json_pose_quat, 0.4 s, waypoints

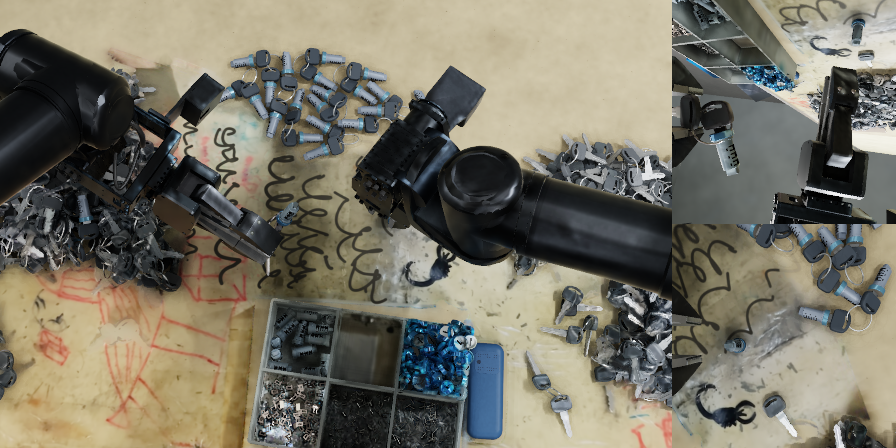R 444 -32 94, 0 2 -100, -56 -83 -2, 23. L 372 106 172, -46 -86 -24, 4 -29 96, 25. Camera 154 14 1073, 26 1 -96, 5 -100 0
{"right": {"position": [0.444, -0.032, 0.094], "rotation": [0.010, -0.956, 0.292, 0.003], "gripper": 0.023}, "left": {"position": [0.372, 0.106, 0.172], "rotation": [0.584, 0.777, -0.125, -0.200], "gripper": 0.025}}

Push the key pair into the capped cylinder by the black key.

{"right": {"position": [0.443, -0.032, 0.079], "rotation": [0.009, -0.957, 0.291, 0.005], "gripper": 0.024}, "left": {"position": [0.373, 0.108, 0.172], "rotation": [0.580, 0.779, -0.130, -0.199], "gripper": 0.000}}
